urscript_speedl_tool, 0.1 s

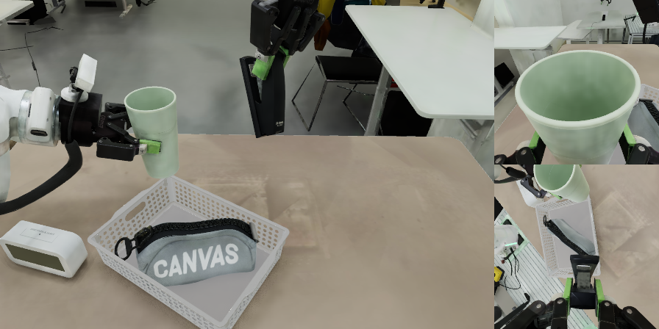R 34 219 487, -33 94 -6, 67 28 69, 26. L -155 382 552, 94 27 19, 20 0 -98, 78. Camera 569, 1 63 77, 100 -2 0

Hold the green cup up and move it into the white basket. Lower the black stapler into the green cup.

speedl(in_tool([0.208, -0.089, -0.071, -0.07, 0.53, -0.76]), a=5) # right
rq_move(255) # right
speedl(in_tool([0.045, 0.046, 0.080, -0.16, 0.04, 0.06]), a=5) # left
rq_move(139) # left
